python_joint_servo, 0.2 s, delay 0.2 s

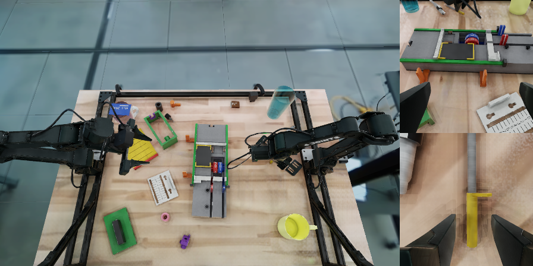R joints -1 84 37 -56 11 134, 39 -302 24, 18 -19 -96, -71 -70 1, 31. L joints 4 39 32 -26 4 3, 11 196 196, 1 -85 -53, -100 -1 0, 80. Camera -262 10 937, 42 0 -91, 0 -100 -1
right.servo_j([-0.020, 1.466, 0.654, -0.974, 0.194, 2.340])
right.gripper.move(0.031)
left.servo_j([0.077, 0.689, 0.555, -0.452, 0.078, 0.046])
left.gripper.move(0.080)

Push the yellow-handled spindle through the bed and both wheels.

right.servo_j([-0.027, 1.482, 0.631, -0.935, 0.196, 2.332])
left.gripper.move(0.081)
